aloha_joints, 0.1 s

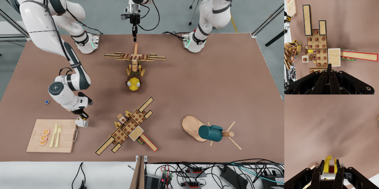R joints 18 32 -8 -106 -2 151 -131, 689 -406 98, 22 -5 -97, 57 82 9, 40. L joints -65 12 -29 -120 49 121 -28, 100 -41 218, 56 -5 -83, -83 7 -56, 0. Camera 827 28 939, -34 -2 -94, 0 100 -2
[-1.140, 0.214, -0.508, -2.100, 0.854, 2.104, -0.497, 0.00, 0.314, 0.562, -0.135, -1.852, -0.029, 2.634, -2.284, 0.44]

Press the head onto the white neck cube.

[-1.146, 0.213, -0.509, -2.108, 0.853, 2.104, -0.530, 0.00, 0.281, 0.540, -0.103, -1.862, 0.014, 2.630, -2.313, 0.00]
